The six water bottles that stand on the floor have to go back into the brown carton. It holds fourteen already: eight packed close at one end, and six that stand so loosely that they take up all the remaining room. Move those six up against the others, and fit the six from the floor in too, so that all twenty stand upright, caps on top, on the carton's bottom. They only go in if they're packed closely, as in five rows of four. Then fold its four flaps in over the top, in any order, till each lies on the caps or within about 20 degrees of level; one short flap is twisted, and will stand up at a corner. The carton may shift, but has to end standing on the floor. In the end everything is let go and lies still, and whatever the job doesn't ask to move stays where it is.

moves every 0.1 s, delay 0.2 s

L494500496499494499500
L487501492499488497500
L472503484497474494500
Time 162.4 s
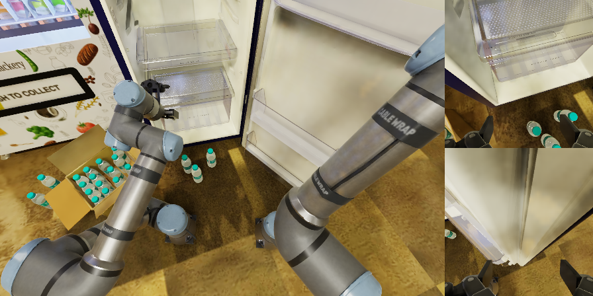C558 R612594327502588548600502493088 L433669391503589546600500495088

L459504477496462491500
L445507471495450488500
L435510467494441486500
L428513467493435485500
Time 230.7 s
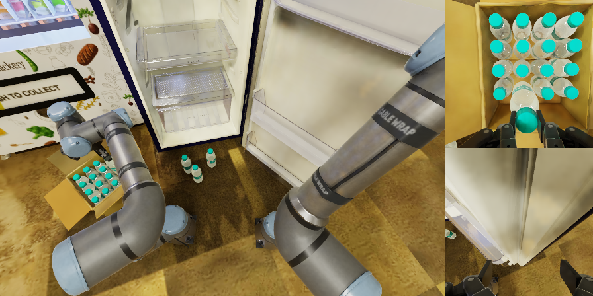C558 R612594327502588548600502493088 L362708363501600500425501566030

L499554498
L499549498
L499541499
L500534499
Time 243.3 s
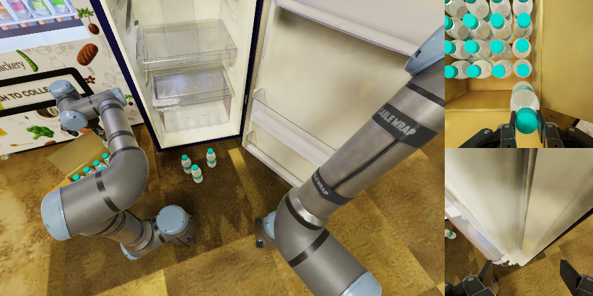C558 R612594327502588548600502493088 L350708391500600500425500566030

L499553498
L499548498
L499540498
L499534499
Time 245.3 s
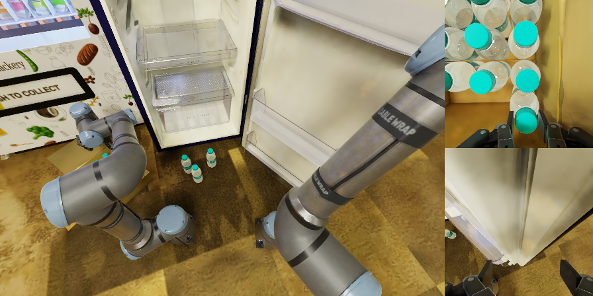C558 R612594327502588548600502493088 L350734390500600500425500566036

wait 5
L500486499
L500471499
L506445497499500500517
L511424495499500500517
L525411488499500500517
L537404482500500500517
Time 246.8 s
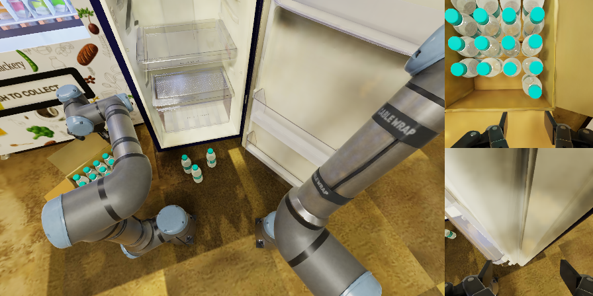C558 R612594327502588548600502493088 L358706387500600500425500566053

L604463470
L609479471
L612497476
L613511480
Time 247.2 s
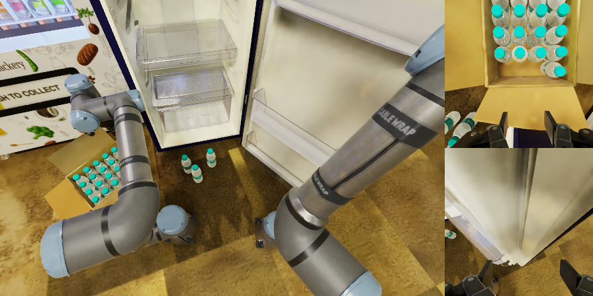C558 R612594327502588548600502493088 L381692381500600501425500566053

L611527485
L608539490
L601554494
L596564499
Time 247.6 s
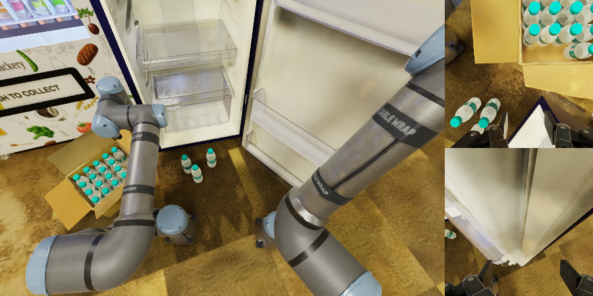C558 R612594327502588548600502493088 L408693377501600501425500566053

L584574501
L575580503
L558574503
L544567502
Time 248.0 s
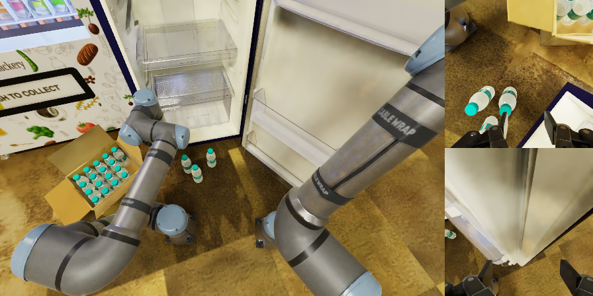C558 R612594327502588548600502493088 L431707377501600500425500566053

L528547501
L517531500
L509517500
L504509500
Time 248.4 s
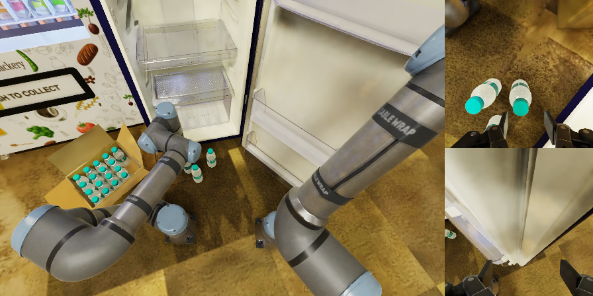C558 R612594327502588548600502493088 L443723378501600500425500566053

L502504500
L501502500
hold
hold
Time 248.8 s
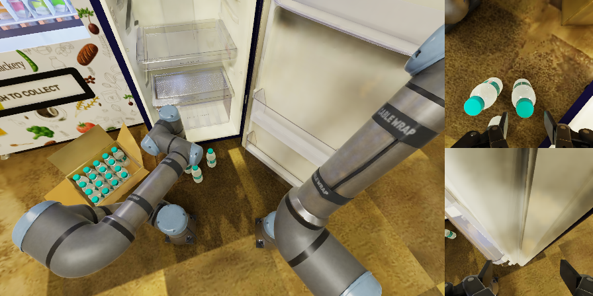C558 R612594327502588548600502493088 L445726378501600500425500566053

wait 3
L500510501
L500520501
L500527501
L500530500
L499527500
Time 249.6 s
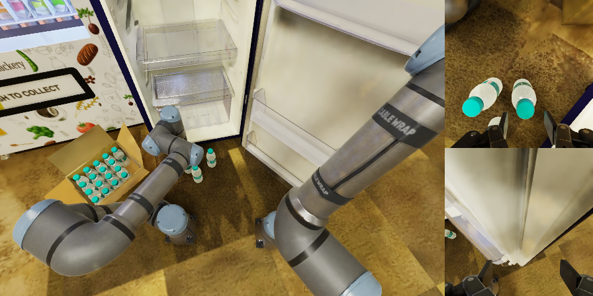C558 R612594327502588548600502493088 L445728378500600500425500566053

L499522500
L499515500
L500509500
L500505500500500500467
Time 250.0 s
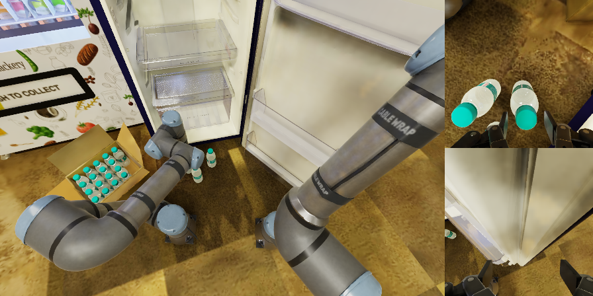C558 R612594327502588548600502493088 L445735378500600500425500566053

L500503500500500500467
L500501500500500500467
hold
L500500500500500500483
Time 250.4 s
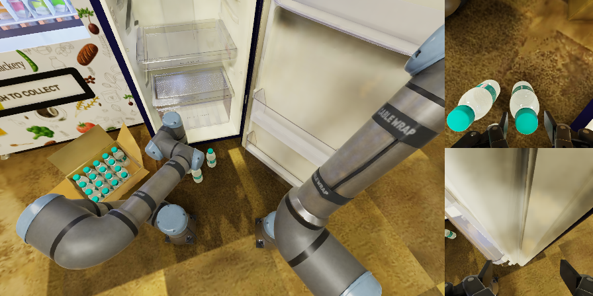C558 R612594327502588548600502493088 L445736378500600500425500566045

L500500500500500500490
L500500500500500500490
L500500500500500500490
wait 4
L499484500
L498468500
L491440500
L485417500
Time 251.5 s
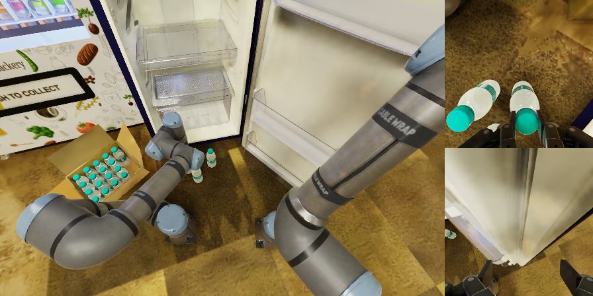C558 R612594327502588548600502493088 L445736378500600500425500566031

L478400499
L472389498
L466384497
L461382497
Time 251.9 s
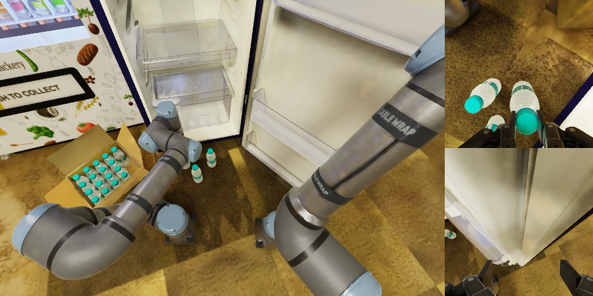C558 R612594327502588548600502493088 L442719379500600500425500566031

L454383496
L449385496
L441390496
L435393496
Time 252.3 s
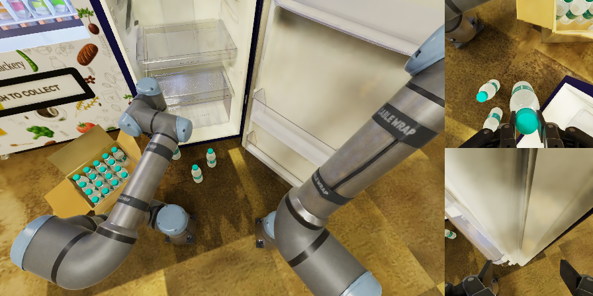C558 R612594327502588548600502493088 L433691378500600500425500566031

L424403496
L415411497
L402433500
L393452502
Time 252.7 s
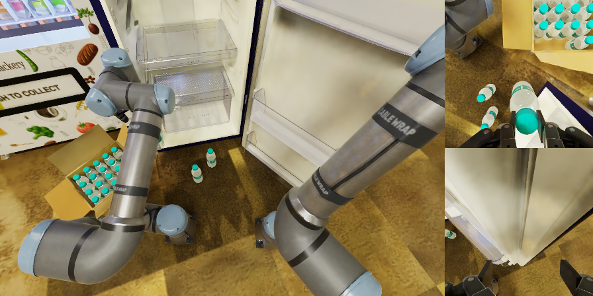C558 R612594327502588548600502493088 L418665377500600500425500566031

L390487506
L391517508
L401548510
L411571512
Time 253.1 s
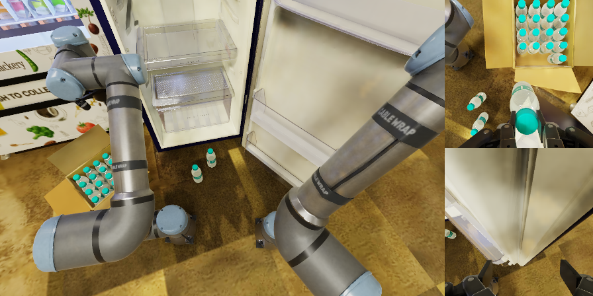C558 R612594327502588548600502493088 L390653378500600500425500566031

L427587511
L439597510
L455589508
L467579506
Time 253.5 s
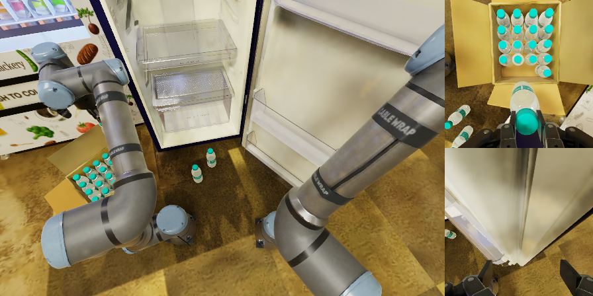C558 R612594327502588548600502493088 L372668380500600500425500566031

L479555504
L488535502
L493519501
L497509501
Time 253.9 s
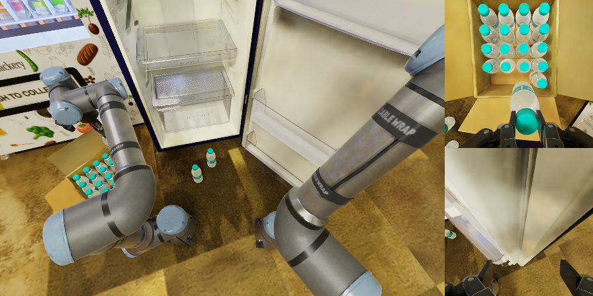C558 R612594327502588548600502493088 L362687382500600500425500566031

L498504501
L499501500
hold
hold
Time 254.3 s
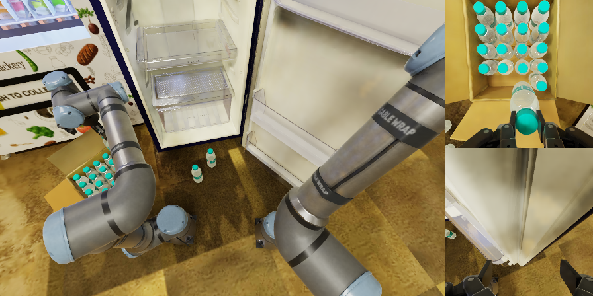C558 R612594327502588548600502493088 L361690382500600500425500566031

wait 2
L501509500
L501518499
L501533499
L501545499
L500554499
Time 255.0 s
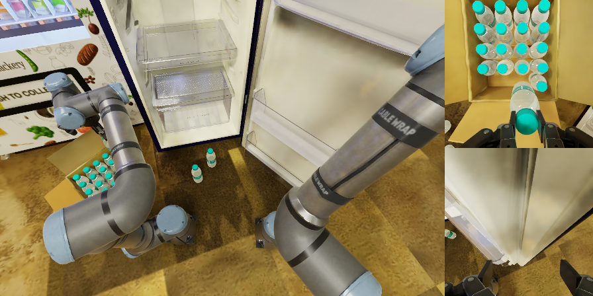C558 R612594327502588548600502493088 L361692382500600500425500566031

L500559499
L500562500
L500562500
L499561500
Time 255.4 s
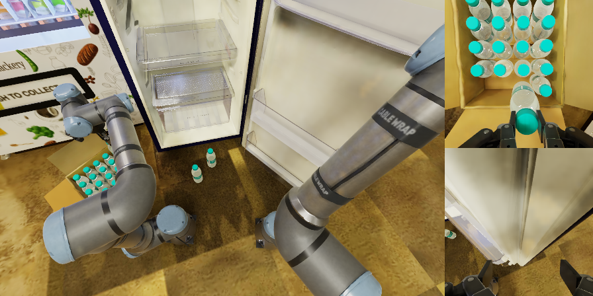C558 R612594327502588548600502493088 L361704382500600500425500566031

L498559499
L498554499
L498549499
L498540499
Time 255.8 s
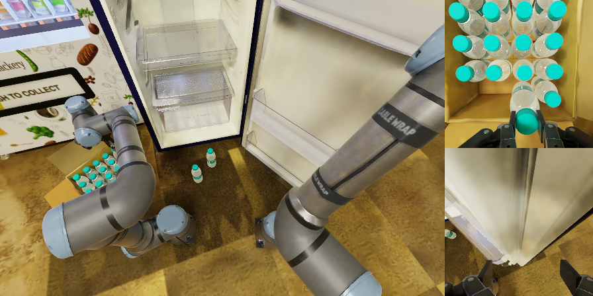C558 R612594327502588548600502493088 L361719382500600500425500566031

L499534499
L499528500
L500525500
L500518500
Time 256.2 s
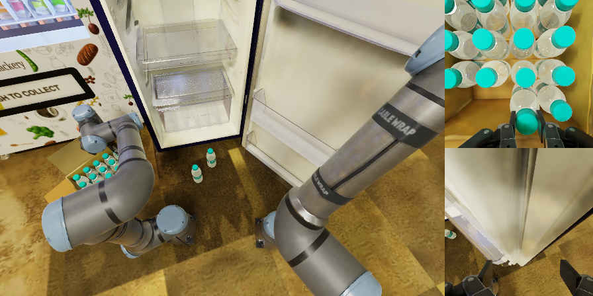C558 R612594327502588548600502493088 L360729381500600500425500566031

L500512500
L500507500
L500504500
hold
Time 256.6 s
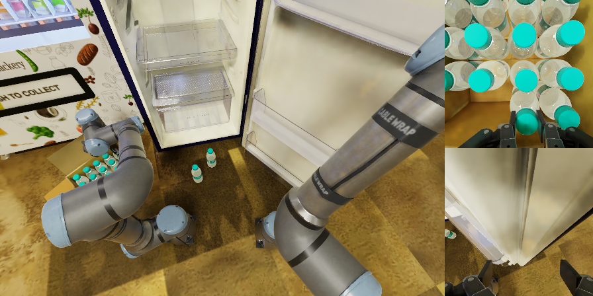C558 R612594327502588548600502493088 L360734381500600500425500566031

hold
hold
hold
hold
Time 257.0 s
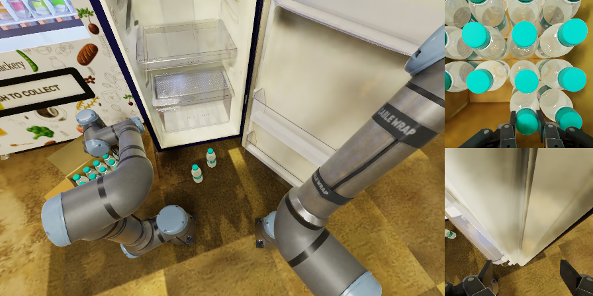C558 R612594327502588548600502493088 L360735381500600500425500566031

L500498500499500500514
L500499500499500500506
L500499500499500500506
L500499500500500500506
hold
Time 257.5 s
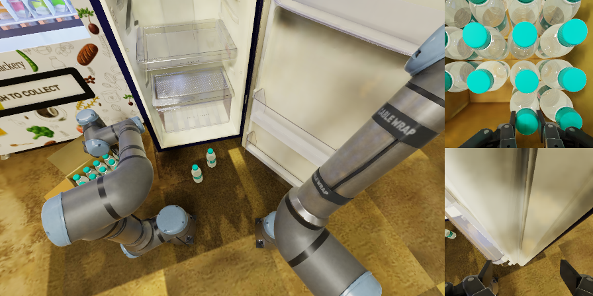C558 R612594327502588548600502493088 L360734381500600500425500566035

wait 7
L500485500
L500469500
L508444494500500500516
L515424488500500500516
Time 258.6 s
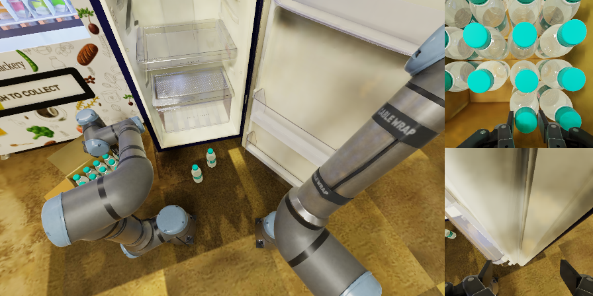C558 R612594327502588548600502493088 L360734381500600500425500566036

L529410485500500500516
L541402483499500500516
L558404484
L571409485
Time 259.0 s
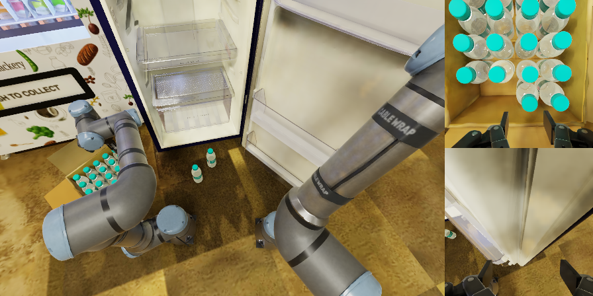C558 R612594327502588548600502493088 L364718380500600500425500566052

L587426488
L598442490
L607467494
L612487497
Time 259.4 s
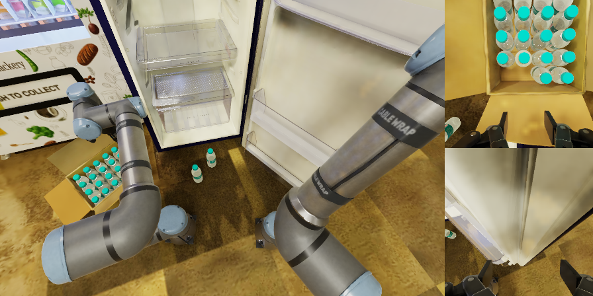C558 R612594327502588548600502493088 L380696377500600500425501566053

L614509500
L614525503
L612538505
L609547507
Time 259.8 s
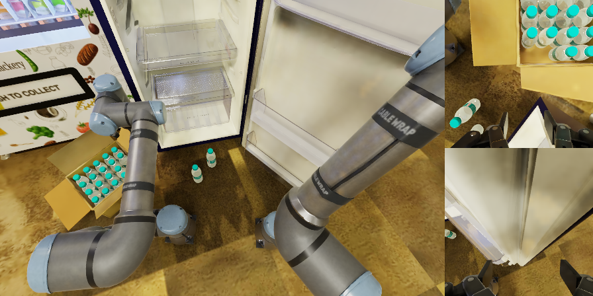C558 R612594327502588548600502493088 L406691378500600500425500566053

L607554509
L605558510
L604561511
L603563512
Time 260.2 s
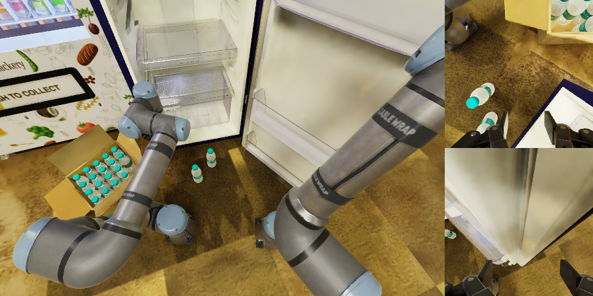C558 R612594327502588548600502493088 L436703381500600500425501566053

L601560513
L599557513
L586546512
L575535511
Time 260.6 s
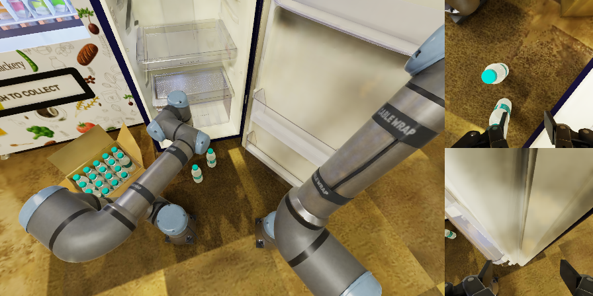C558 R612594327502588548600502493088 L457716384500600500425501566053

L552523507
L533513504
L519507502
L510502502
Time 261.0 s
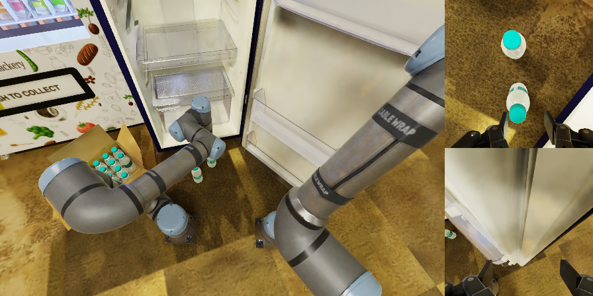C558 R612594327502588548600502493088 L475725388500600499425501566053

L505501501
L503500501
hold
hold
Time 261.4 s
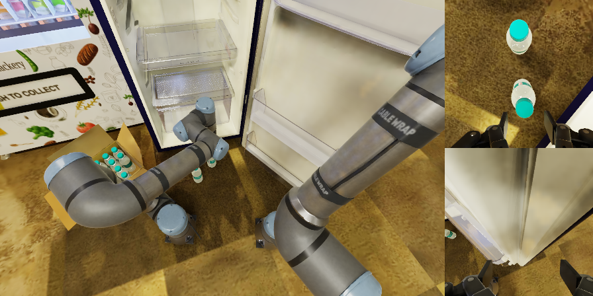C558 R612594327502588548600502493088 L478726388500600499425501566053

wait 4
L498510499
L498521498
L498528499
L498532499
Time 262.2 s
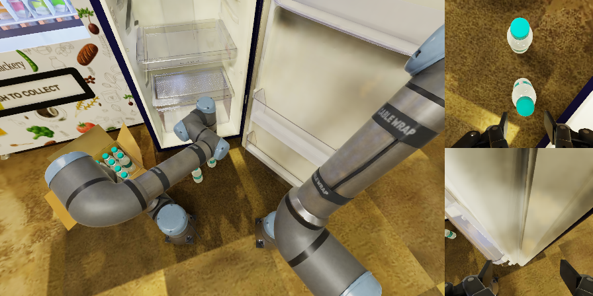C558 R612594327502588548600502493088 L479727388500600499425501566053

L498528499
L499523499
L499516499
L499510499
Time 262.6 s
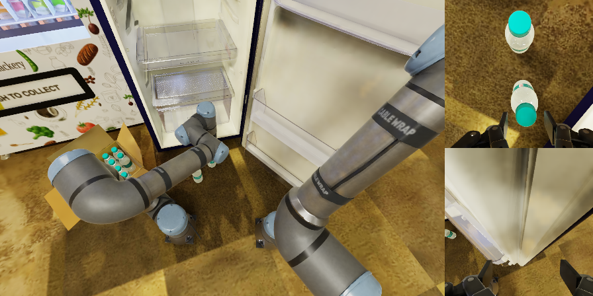C558 R612594327502588548600502493088 L479733388500600499425501566053

L499506500500500500468
L499503500500500500468
L500502500501500500468
hold
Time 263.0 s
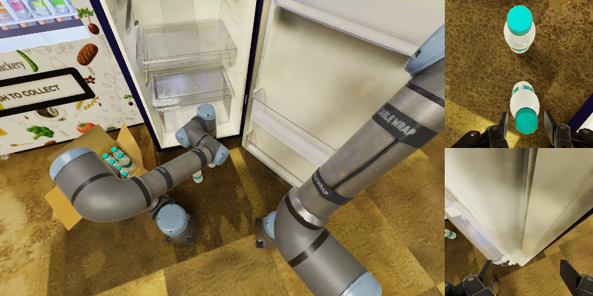C558 R612594327502588548600502493088 L479736388500600499425501566053

L500500500500500500484
L500499500500500501491
L500499499500500501491
L500499499500500501491
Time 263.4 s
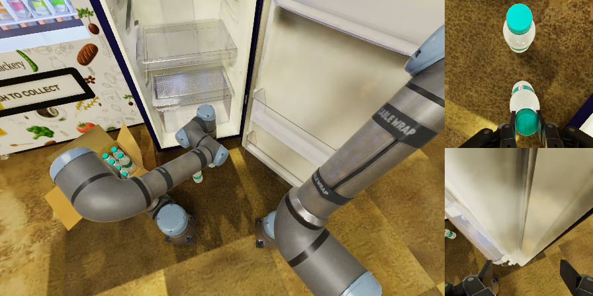C558 R612594327502588548600502493088 L479737388500600500425500566030

hold
hold
hold
hold
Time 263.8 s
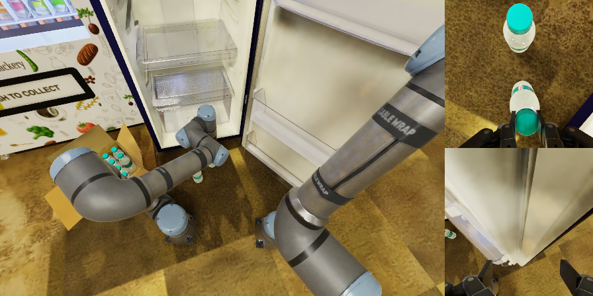C558 R612594327502588548600502493088 L479737388500600500425500566030

L495485499
L491471499
L473449497
L457432496
L441419493
L431410492
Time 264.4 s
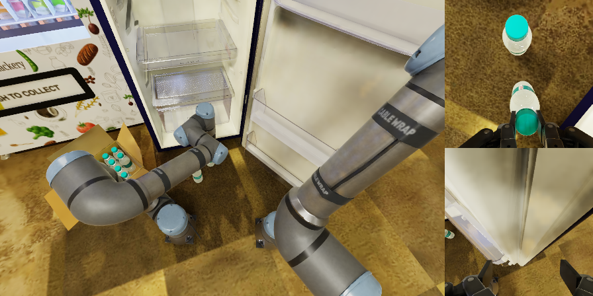C558 R612594327502588548600502493088 L475729387499600500425500566030

L426406490
L423403489
L421403489
L420403488
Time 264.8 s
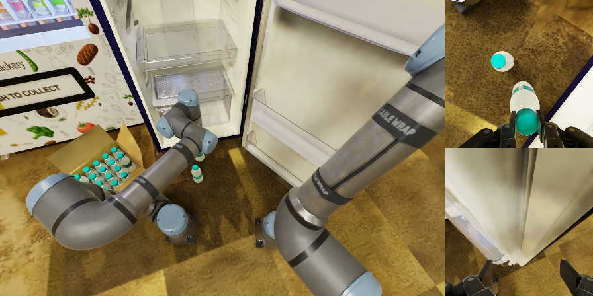C558 R612594327502588548600502493088 L461711386500600500425500566030

L418404488
L417405487
L414408487
L412410487
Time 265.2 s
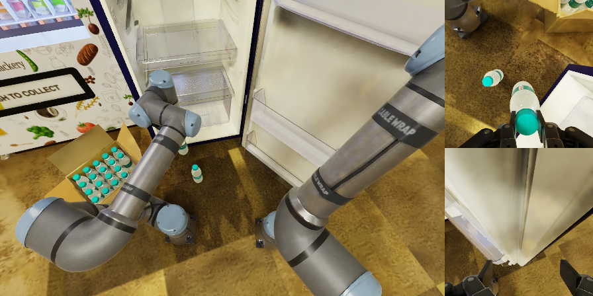C558 R612594327502588548600502493088 L442689384500600500425500566030

L408416486
L404420486
L398433485
L392443484
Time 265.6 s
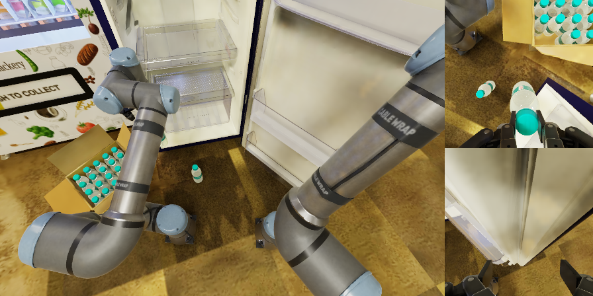C558 R612594327502588548600502493088 L421667381500600500425500566030

L390473483
L390500483
L402536485
L415563487
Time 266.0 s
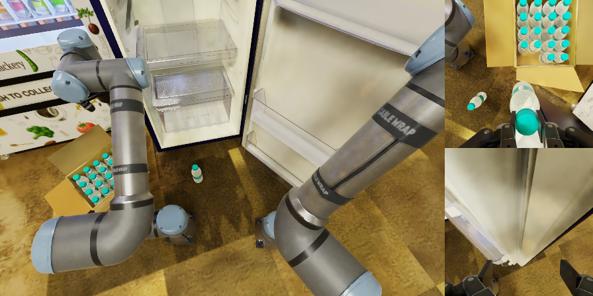C558 R612594327502588548600502493088 L396654377500600500425500566030

L440585490
L462598493
L480591495
L491581496
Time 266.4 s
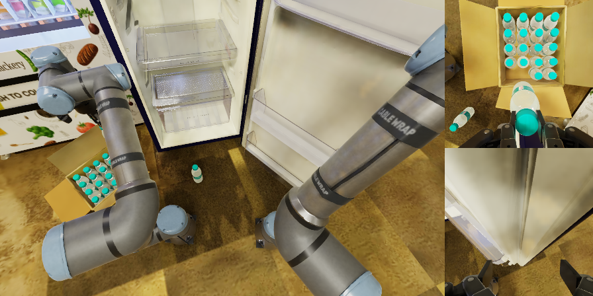C558 R612594327502588548600502493088 L375667374500600500425500566030

L496556497
L499535498
L500518498
L500507499
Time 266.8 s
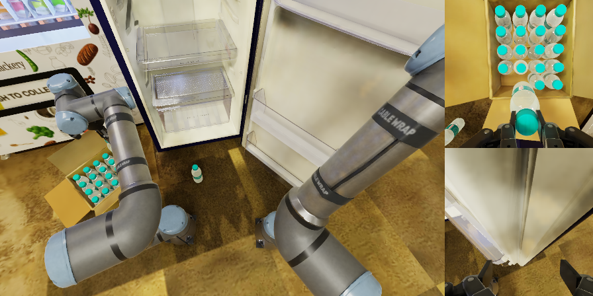C558 R612594327502588548600502493088 L371688373500600500425500566030

L500502499
hold
hold
hold
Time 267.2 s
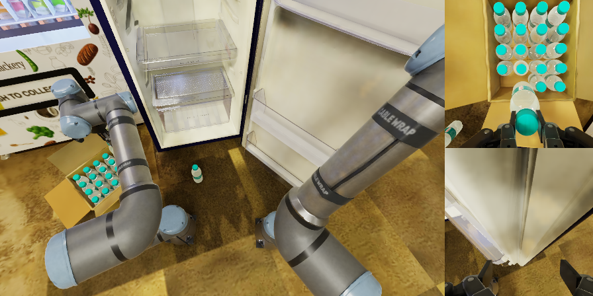C558 R612594327502588548600502493088 L371691373500600500425500566030

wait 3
L501509499
L501519499
L501534499
L501547499
L500556500
L500561500
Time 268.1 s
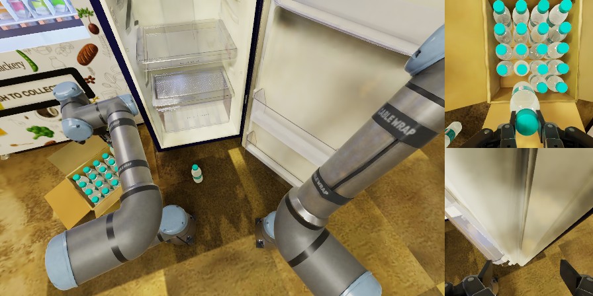C558 R612594327502588548600502493088 L371694372500600500425500566030

L500563500
L500564500
L499563499
L498561499
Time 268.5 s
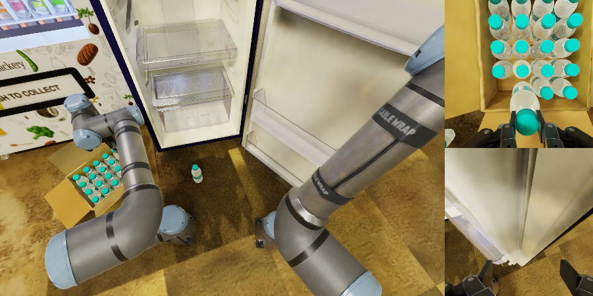C558 R612594327502588548600502493088 L371708372500600500425500566030

L498555499
L498549499
L498541499
L499535499
